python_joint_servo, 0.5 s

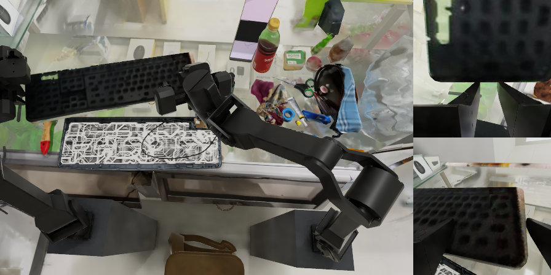R joints 52 104 65 11 17 22, 355 67 140, 74 49 -46, 45 -87 -20, 86. L joints 31 104 92 -80 7 105, 288 462 129, 2 -13 -99, -96 -28 1, 21. Camera -26 -10 785, 34 1 -94, 5 -100 1
right.servo_j([0.914, 1.814, 1.126, 0.190, 0.295, 0.385])
right.gripper.move(0.086)
left.servo_j([0.544, 1.817, 1.597, -1.397, 0.117, 1.828])
left.gripper.move(0.021)

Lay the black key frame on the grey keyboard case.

right.servo_j([0.954, 1.753, 1.006, 0.263, 0.283, 0.388])
left.servo_j([0.529, 1.760, 1.482, -1.348, 0.135, 1.848])
left.gripper.move(0.020)
